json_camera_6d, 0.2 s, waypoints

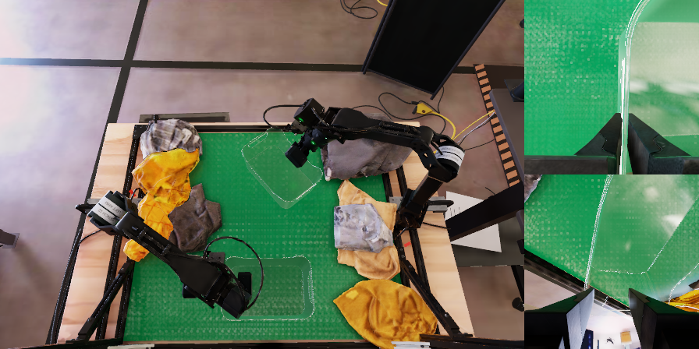R 114 -85 1029, -41 19 89, -60 68 -42, 36. L -109 317 887, 8 40 91, 100 -4 -7, 2. Camera 1037, 1 -42 -91
{"right": {"position": [0.114, -0.085, 1.029], "rotation": [0.687, 0.707, 0.167, -0.599, 0.682, -0.420], "gripper": 0.036}, "left": {"position": [-0.109, 0.317, 0.887], "rotation": [-0.012, -0.916, 0.401, 0.997, -0.042, -0.066], "gripper": 0.002}}

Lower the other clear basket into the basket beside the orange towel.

{"right": {"position": [0.122, -0.087, 1.044], "rotation": [0.571, 0.813, 0.116, -0.735, 0.569, -0.370], "gripper": 0.047}, "left": {"position": [-0.109, 0.317, 0.887], "rotation": [-0.012, -0.916, 0.401, 0.997, -0.041, -0.065], "gripper": 0.000}}
